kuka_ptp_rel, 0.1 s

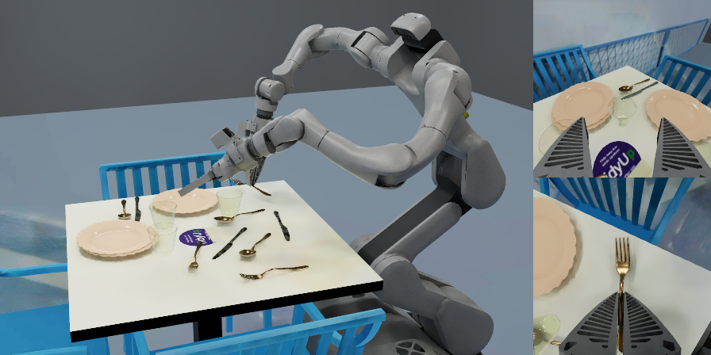R joints 86 -86 -160 -134 166 25 -63, 408 -333 52, 18 -5 -98, -89 -43 -15, 6. L joints 3 29 45 -102 -62 57 12, 669 -84 162, 60 -57 -57, -68 -73 1, 119. Camera 1053 1629 822, -32 -88 -34, -94 34 0

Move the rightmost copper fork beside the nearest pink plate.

R: PTP_REL {A1 4.98, A2 0.10, A3 -4.48, A4 4.21, A5 -1.99, A6 -12.08, A7 2.02}
R: GRIP(0.0)
L: GRIP(119.9)
